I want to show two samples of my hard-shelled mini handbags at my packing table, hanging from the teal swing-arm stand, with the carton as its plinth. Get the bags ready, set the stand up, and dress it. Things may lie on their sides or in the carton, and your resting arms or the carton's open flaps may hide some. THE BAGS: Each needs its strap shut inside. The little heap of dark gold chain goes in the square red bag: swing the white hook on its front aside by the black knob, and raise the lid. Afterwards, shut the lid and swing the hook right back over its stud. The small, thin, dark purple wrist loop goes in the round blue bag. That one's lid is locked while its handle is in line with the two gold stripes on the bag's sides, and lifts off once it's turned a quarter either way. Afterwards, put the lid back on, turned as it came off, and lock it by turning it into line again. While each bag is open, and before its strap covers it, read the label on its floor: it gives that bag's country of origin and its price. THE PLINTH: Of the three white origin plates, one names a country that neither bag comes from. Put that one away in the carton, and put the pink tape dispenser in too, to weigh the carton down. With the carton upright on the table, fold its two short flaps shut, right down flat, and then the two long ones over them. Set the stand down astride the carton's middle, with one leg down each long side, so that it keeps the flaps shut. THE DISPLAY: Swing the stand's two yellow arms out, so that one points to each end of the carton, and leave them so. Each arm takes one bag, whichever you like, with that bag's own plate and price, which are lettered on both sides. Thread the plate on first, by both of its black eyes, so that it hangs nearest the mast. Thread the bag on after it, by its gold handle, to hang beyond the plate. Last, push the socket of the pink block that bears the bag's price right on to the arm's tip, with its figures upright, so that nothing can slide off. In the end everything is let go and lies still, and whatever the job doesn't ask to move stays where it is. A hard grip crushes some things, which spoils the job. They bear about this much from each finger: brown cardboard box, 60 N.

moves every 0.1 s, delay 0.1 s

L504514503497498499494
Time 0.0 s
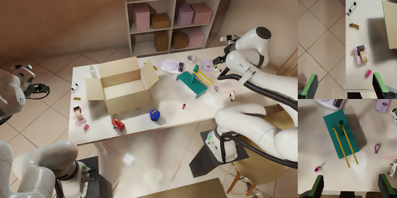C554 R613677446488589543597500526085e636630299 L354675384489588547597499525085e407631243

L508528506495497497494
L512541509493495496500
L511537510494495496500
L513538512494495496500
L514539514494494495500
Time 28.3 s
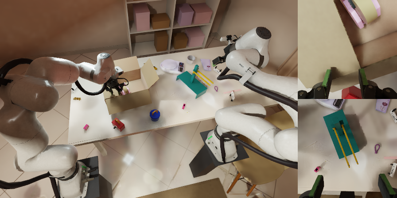C554 R613677446488589543597500526085e636630299 L442736429503600500600497494044e395612336

L498496437501521501507
L498497439501520501506
L498498438501521501512
L498500438501521501512
L498500440501520501510
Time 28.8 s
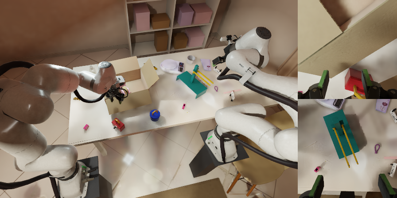C554 R613677446488589543597500526085e636630299 L445737411502600499595498470058e397607324

L498502440501520501500
L497502443501520501500
L496502447501519501500
L494500456501515501500
L493503465501511501500
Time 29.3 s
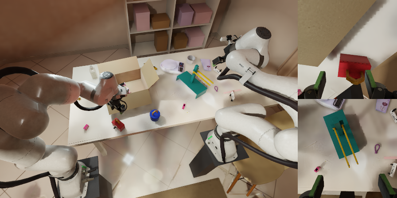C554 R613677446488589543597500526085e636630299 L448740394501600498586498449064e399605314

L492506473501509501500
L492509478501507500500
L493509481501506500500
L493508482500505500500
L494507483500505500500
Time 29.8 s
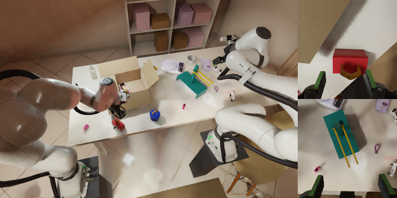C554 R613677446488589543597500526085e636630299 L448744388500600499582499442064e400605310

L495507484500505500500
L496508485500505500500
L496508485500504500500
L495506487499504500500
L495503489499503500500
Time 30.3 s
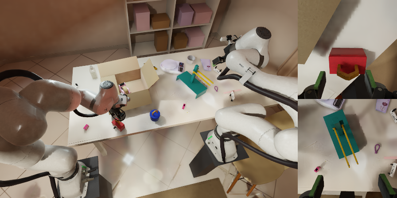C554 R613677446488589543597500526085e636630299 L448746385500600500580500440064e400605310

L494501491
L495500492
L495500492
L494500492
L495500493
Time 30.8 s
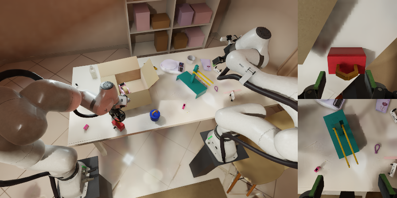C554 R613677446488589543597500526085e636630299 L448747384500600499579499439064e400605311

L495498495
L495497498
L496496500
L497497501
L498498500
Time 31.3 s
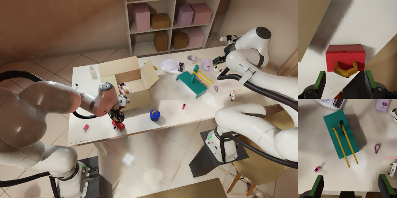C554 R613677446488589543597500526085e636630299 L447747383501600499578499438064e400605309

hold
hold
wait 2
L502509499
L502515498500501501500
L502520497
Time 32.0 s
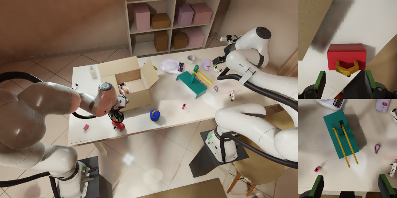C554 R613677446488589543597500526085e636630299 L446747383500600499578499438064e400605308

L502519499
L503519501
L503517502
L504516503
L504516502
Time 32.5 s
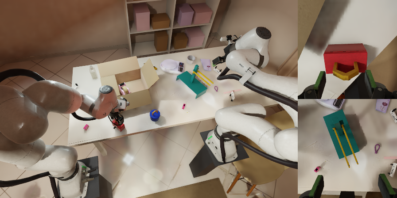C554 R613677446488589543597500526085e636630299 L446752382500600499577500436064e401605312

L504516502
L504516502
L503513502
L503510502
L503507503
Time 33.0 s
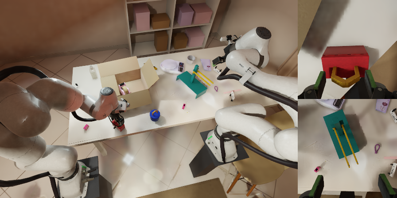C554 R613677446488589543597500526085e636630299 L446755381500600499577500436064e401606317

L503505503
L503505503
L503504502
L503503502
L502502502
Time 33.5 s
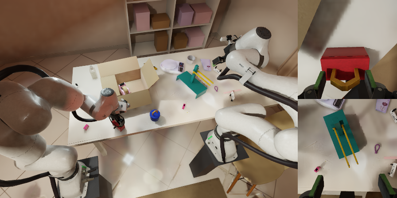C554 R613677446488589543597500526085e636630299 L446756381499600500577500437064e401606318

L502500503
L501499503
L500499502
hold
hold
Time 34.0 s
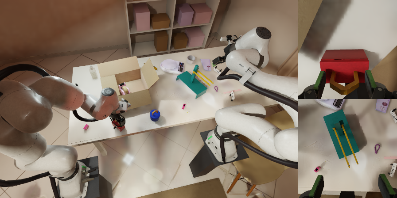C554 R613677446488589543597500526085e636630299 L447757382500600500578500437064e401607320

hold
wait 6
L499500499499501500460
L499500499499501500460
L499500499499501500460
L499500499499501500460
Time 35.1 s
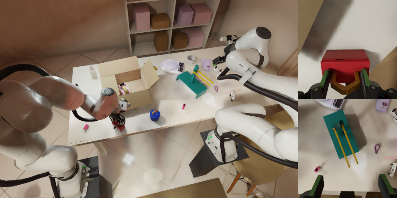C554 R613677446488589543597500526085e636630299 L447757382500600500578500437048e400607320

L499500498500501500460
L500500498500501500460
L500500498500501500460
hold
hold
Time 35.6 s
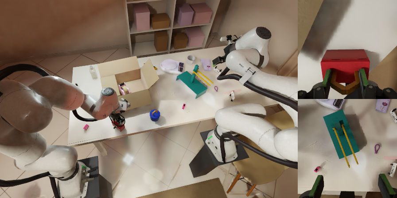C554 R613677446488589543597500526085e636630299 L447757383500600500577500437045e400607320

hold
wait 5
L495481499500501500490
L490461499500503500490
L476458500501509500490
L464460503503515501490
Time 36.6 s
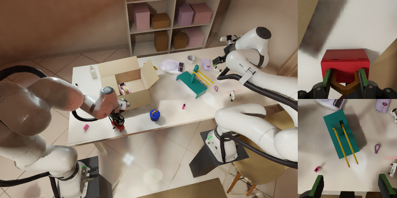C554 R613677446488589543597500526085e636630299 L446754381501600496576497435045e400606316

L458470503504517501490
L453479502503518501490
L451484501502519500490
L456487500502518500490
L456487501502519500490
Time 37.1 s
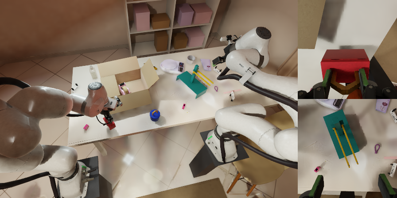C554 R613677446488589543597500526085e636630299 L431745381500600498560498420045e398604300

L455487502502520500490
L460487502501519500490
L457488506501520500490
L455490510502522501490
L460492511502518502490
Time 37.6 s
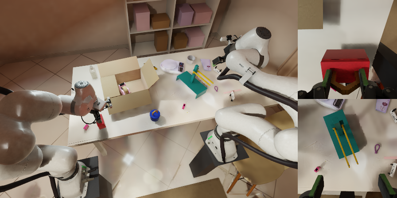C554 R613677446488589543597500526085e636630299 L417742382502600498539497408045e395604294

L457494516502520502490
L455496521501521503490
L460496520501518503490
L460499527501519503490
L461501534501521502490
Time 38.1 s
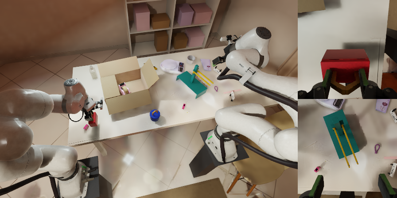C554 R613677446488589543597500526085e636630299 L404741385502600499516499401045e392604294

L466503534500518502490
L465507541500519502490
L464509545500520503490
L466510545500519503490
L465512548501519503490
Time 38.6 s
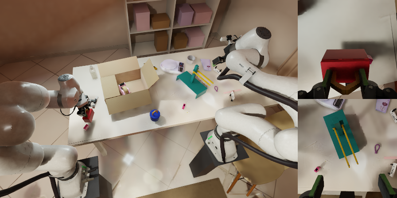C554 R613677446488589543597500526085e636630299 L394741394502600499492499400045e390604302

L464513551501520503490
L465513548501519503490
L465517546501518503490
L467520543501516503490
L469521539501515503490
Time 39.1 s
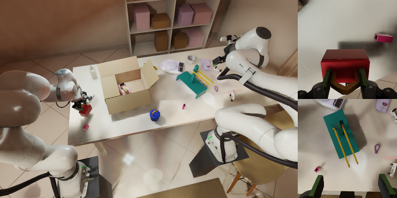C554 R613677446488589543597500526085e636630299 L385744407502600499470499405045e388605316

L474518532501511503490
L480520524501507503490
L484520518501504503490
L486519514501503503490
L487518512501502503490
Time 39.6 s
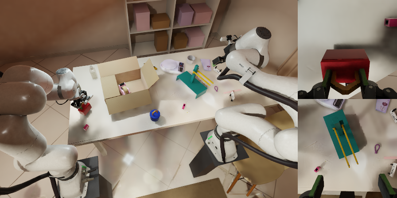C554 R613677446488589543597500526085e636630299 L381750413502600498460499408045e387607326

L487516512501502503490
L487515512502501502490
L487511512502501502490
L487511511502501502490
L488512510
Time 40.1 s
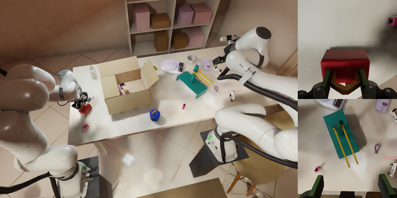C554 R613677446488589543597500526085e636630299 L381754413502600498459499409045e387609330

L489510510
L489508510
L489506510
L489505510
L490504509
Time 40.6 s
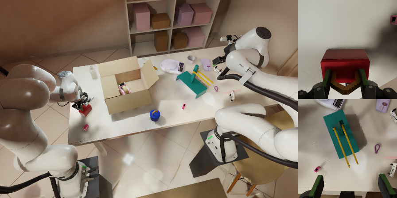C554 R613677446488589543597500526085e636630299 L380756414501600499459499409045e386609332

L494503506
L498502503
hold
L503500499
L502500499
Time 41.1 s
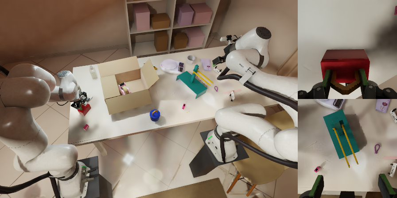C554 R613677446488589543597500526085e636630299 L377757416500600500458500409045e386610334

hold
hold
hold
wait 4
L500500498500499500519
L500500498500499500519
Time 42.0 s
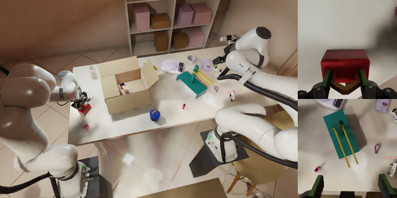C554 R613677446488589543597500526085e636630299 L378757416500600500458500409045e386610334

L500500498500500500519
L500500499500500500512
hold
hold
hold
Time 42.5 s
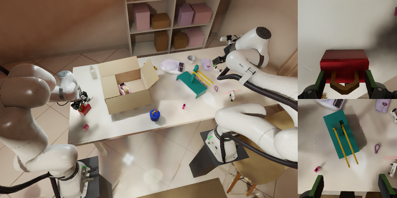C554 R613677446488589543597500526085e636630299 L378757416500600500459500409064e386610333

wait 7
L500484500500497500500
L500469500500493500500
L499467500500486499500
L498469498500480499500
L497478497500475498500
L497486495499473497500
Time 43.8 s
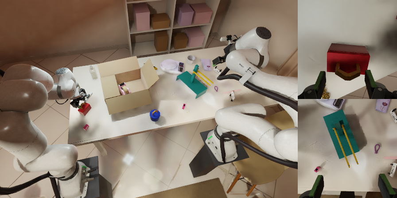C554 R613677446488589543597500526085e636630299 L377750418500600502471502404064e386608329

L497492494499472496495
L497494494499471496495
L498494494499471495495
L498494495499471495500
L498494496499471495500
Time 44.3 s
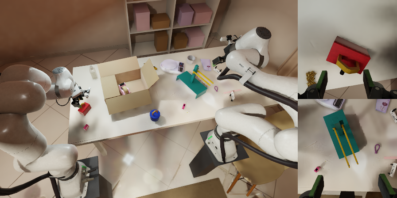C554 R613677446488589543597500526085e636630299 L376748417501600503505503400057e386608327

L498494497499471495500
L498494497500471495500
L499494497500471495500
L499495497500471495495
L499495498500471495495
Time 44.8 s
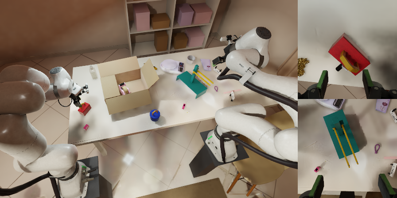C554 R613677446488589543597500526085e636630299 L374747417503600504539503408056e386607326

L498496498500471494495
L498496499500470494500
L498496499500470494500
L498496499501471495500
L498496500501471495500
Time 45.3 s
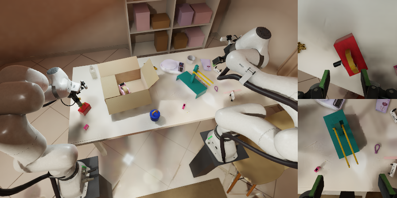C554 R613677446488589543597500526085e636630299 L373747417506600505569500427051e385607325

L498497500500471494500
L498497500500471494494
L498497500500471494494
L498497500500471494495
L498497500500471494500
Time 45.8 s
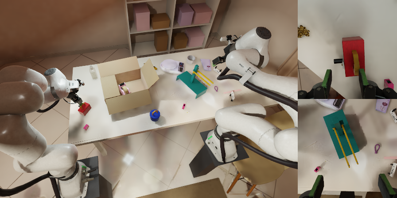C554 R613677446488589543597500526085e636630299 L372747417508599507589496455044e385607325

L498497500500470494500
L498497500500470494500
L498496500500471493500
L498496501499471493500
L497496501499471493494
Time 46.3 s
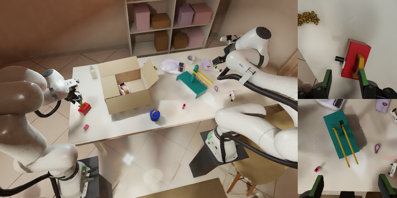C554 R613677446488589543597500526085e636630299 L371747417511599510599490489044e384607325

L497496501499471493495
L498496501499471493495
L498496501499471493500
L498497501499471493489
L498497501499471493490
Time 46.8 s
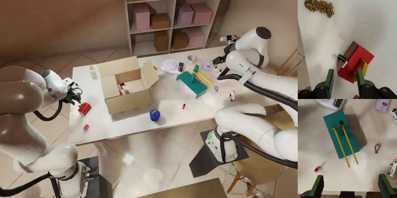C554 R613677446488589543597500526085e636630299 L370747417513598511596484524036e384607325

L498497502499471493493
L498497502499471493500
L498497502499471493500
L497498502498471493500
L497499502498471493500
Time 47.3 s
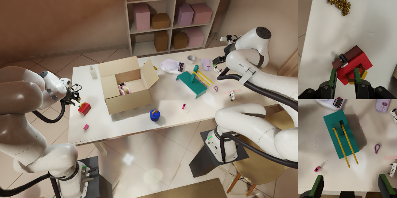C554 R613677446488589543597500526085e636630299 L369747417516598514581479555027e384607325

L497499502498471492500
L497501503498471492500
L497502503498472492500
L498506504499478494500
L499509504499484495500
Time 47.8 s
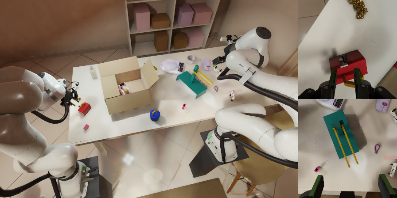C554 R613677446488589543597500526085e636630299 L368747417518597516556477580027e383607325

L500511505500488497500
L500512506500490497500
L501512506500492498500
L502512506500492497500
L502509507500494498500
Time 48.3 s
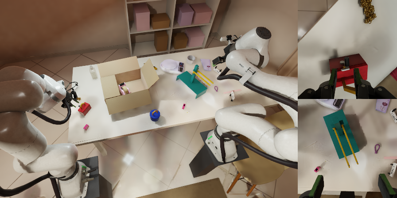C554 R613677446488589543597500526085e636630299 L367751417519597517544476586027e383608327

L503506508501496498500
L503503509501497499500
L504501509
L503501509
L503501509
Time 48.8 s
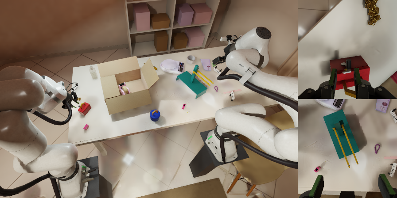C554 R613677446488589543597500526085e636630299 L367752417519597517541477588027e383609329

L503501508
L502501506
L501501504
hold
hold
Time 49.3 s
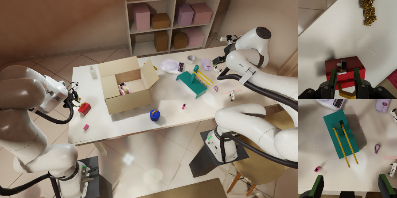C554 R613677446488589543597500526085e636630299 L368753419519596518540475588027e383609330

hold
L499499499
L499499499
L499499499
L499499499
L499499499
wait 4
L501507500500502500500
L502513501500503500500
L503518502
L502518503
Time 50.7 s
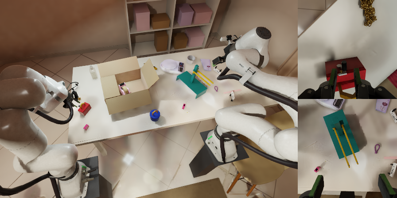C554 R613677446488589543597500526085e636630299 L368754419520596518541475588027e383609331

L503517504
L503515505
L503514505
L503514505
L503514505
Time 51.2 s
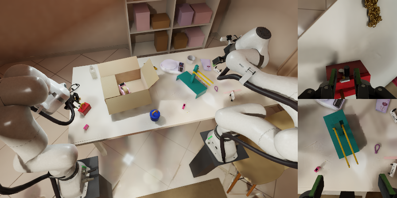C554 R613677446488589543597500526085e636630299 L368758419520596518542475587027e383611335

L503514505
L502512505
L502509504
L501506504
L501504503
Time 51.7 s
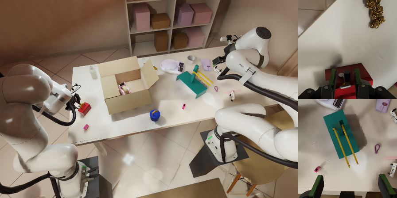C554 R613677446488589543597500526085e636630299 L368761419520597517542476587027e383612338

L501503503
L502503503
L501503502
L500503501
L499502501
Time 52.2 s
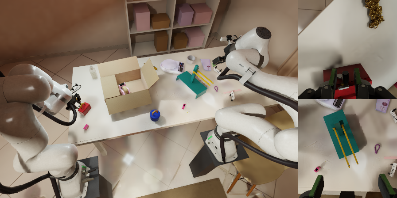C554 R613677446488589543597500526085e636630299 L369762420520596518542475587027e383613339

hold
hold
hold
hold
hold
L501499499500501500472
